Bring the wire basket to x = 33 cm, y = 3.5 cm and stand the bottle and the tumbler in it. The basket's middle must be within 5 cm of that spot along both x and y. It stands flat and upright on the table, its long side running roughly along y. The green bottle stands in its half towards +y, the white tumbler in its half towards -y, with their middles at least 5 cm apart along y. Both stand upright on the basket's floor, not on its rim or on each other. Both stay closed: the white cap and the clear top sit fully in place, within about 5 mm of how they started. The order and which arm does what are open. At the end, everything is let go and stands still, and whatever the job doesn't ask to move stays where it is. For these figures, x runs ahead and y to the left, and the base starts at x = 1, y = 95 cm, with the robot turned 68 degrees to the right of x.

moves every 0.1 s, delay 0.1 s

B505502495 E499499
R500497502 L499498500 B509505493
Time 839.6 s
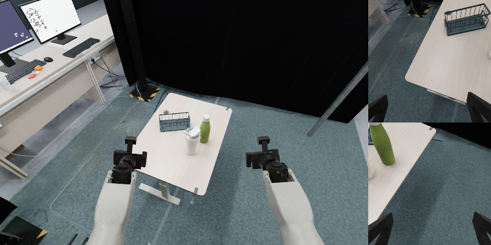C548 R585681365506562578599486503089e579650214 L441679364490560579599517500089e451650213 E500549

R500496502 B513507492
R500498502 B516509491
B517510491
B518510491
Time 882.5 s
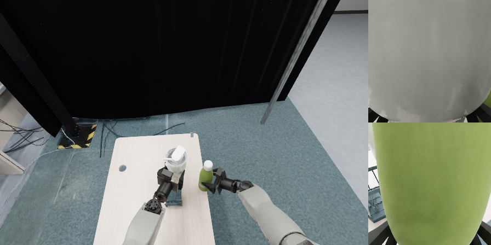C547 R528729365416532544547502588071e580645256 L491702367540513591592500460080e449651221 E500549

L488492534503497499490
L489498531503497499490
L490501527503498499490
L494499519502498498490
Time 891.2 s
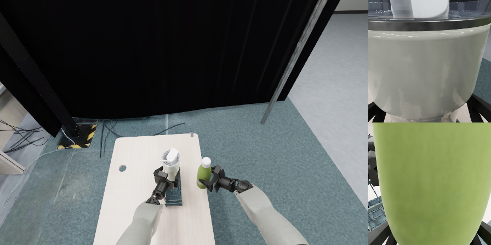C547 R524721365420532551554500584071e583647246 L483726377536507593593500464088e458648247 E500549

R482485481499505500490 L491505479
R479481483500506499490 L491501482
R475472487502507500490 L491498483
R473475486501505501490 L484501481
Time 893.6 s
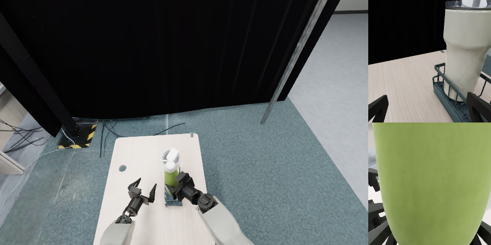C547 R485708353430533564568501573071e565651226 L454726359536509593593500464088e442649227 E500549

R496503501
R496503502
R496502502e504501506 Le506502499
R495499501e504501505 Le506502499
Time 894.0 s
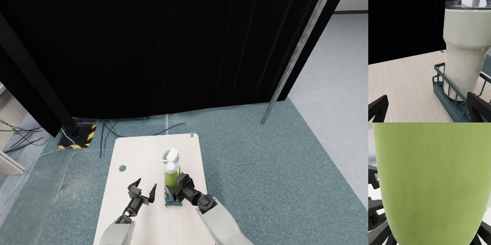C547 R485710353431533564568502573071e565651226 L453726359536509593593500464088e442649227 E500549

R496498501 L501502499
R499498502 L505503499
R499498502 L500502500
R499498503
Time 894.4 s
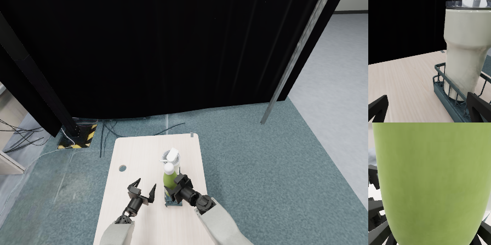C547 R483710352430533563567501574071e566651227 L454726359535509593594500465088e443650227 E500549

R499498502
hold
hold
hold
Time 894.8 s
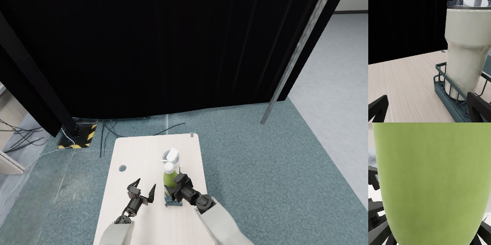C547 R483710353430533563567501574071e566651228 L454726359535509593594500465088e443650227 E500549

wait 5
R502505502
R503509505
R503514504
R501515503
R499518501
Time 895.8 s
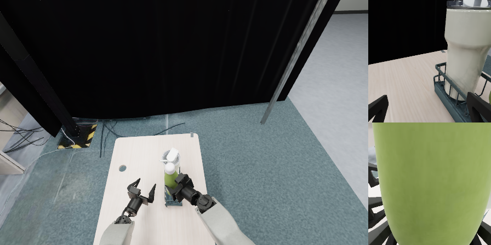C547 R485714354430533564567500574071e565651230 L454726359535509593594500465088e443650227 E500549

R499522500
R499526500
R499528501
R499521501
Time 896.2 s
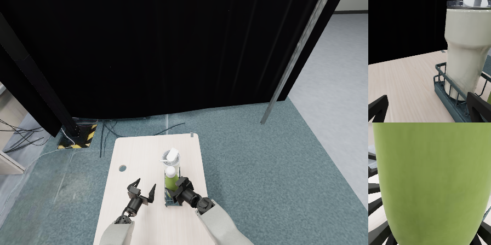C547 R485723353430533564567500574071e563650233 L454726359535509593594500465088e443650227 E500549

R498514501
R498509502
R499510501e502500509
R499506501500501500521e504500507
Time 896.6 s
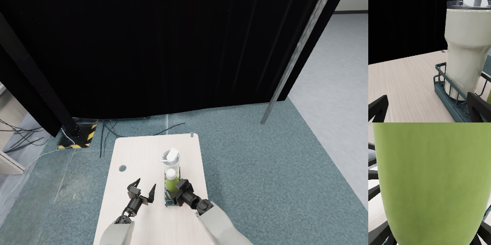C547 R485727354430532564568501574071e561650236 L454726359535509593594500465088e443650227 E500549

R501505500499500499521
R503505499499500499519
R503507498
R503508497
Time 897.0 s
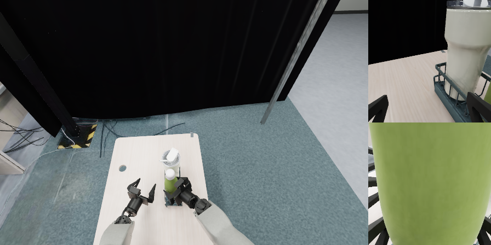C547 R483725355430531564568500574089e562650237 L454726359535509593594500465088e443650227 E500549

R503508497
R502507497
R507502492
R513498487
R520495483
R524500477
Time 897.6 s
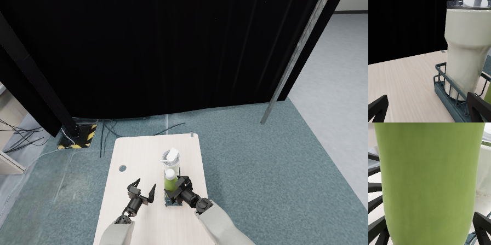C547 R485722354430529565568499574089e564650235 L454726359535509593594500465088e443650227 E500549

R525500475
R522499478
R514499485
R511499488
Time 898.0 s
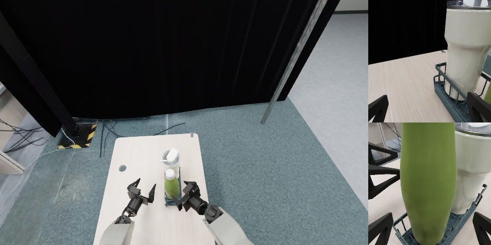C547 R494721345431531565568499573089e573651225 L454726359535509593594500465088e443650227 E500549

R510499489
R508498492
R508502492
R508503491
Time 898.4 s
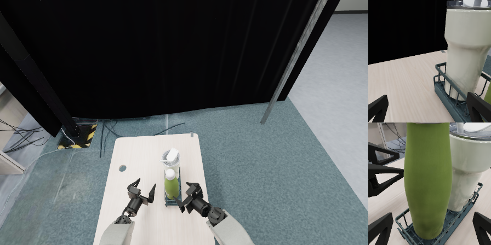C547 R496719344431530565568499573089e576651221 L454726359535509593594500465088e443650227 E500549

R507501492
R507501493
R505502495
R505502494
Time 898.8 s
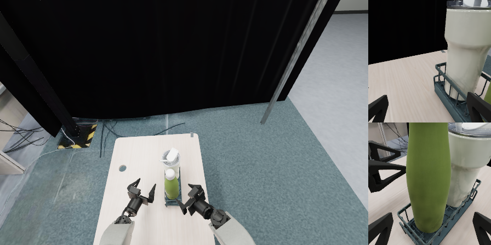C547 R498718342431530565568499573089e578651219 L454726359535509593594500465088e443650227 E500549

R506501493
R505502495
R504504496
R502503498
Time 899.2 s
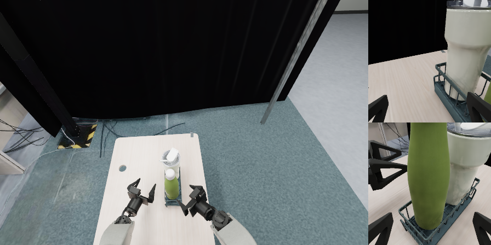C547 R500718341430530565568499573089e579651218 L454726359535509593594500465088e443650227 E500549

R501503498
R501503498
R501503498
R501503498
R501502499
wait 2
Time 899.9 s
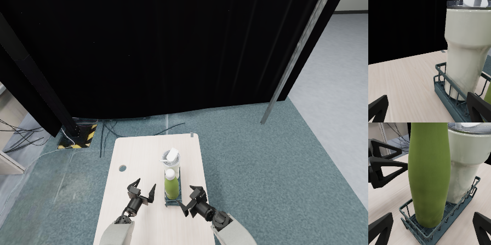C547 R500718340430531565568500573089e579651218 L454726359535509593594500465088e443650227 E500549

hold
hold
hold
hold
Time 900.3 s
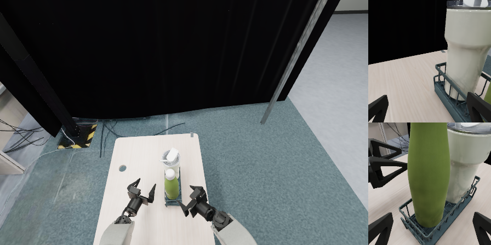C547 R500718340430531565568500573089e579651218 L454726359535509593594500465088e443650227 E500549

hold
hold
hold
hold
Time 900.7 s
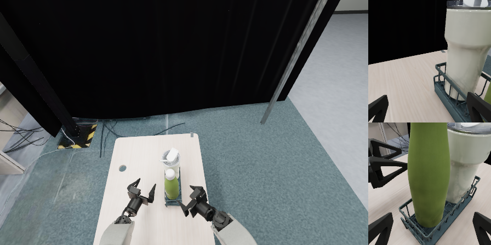C547 R500718340430531565568500573089e579651218 L454726359535509593594500465088e443650227 E500549

hold
hold
hold
hold
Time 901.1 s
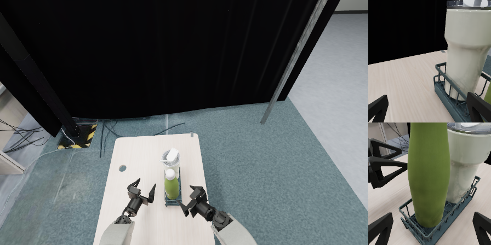C547 R500718340430531565568500573089e579651218 L454726359535509593594500465088e443650227 E500549

done
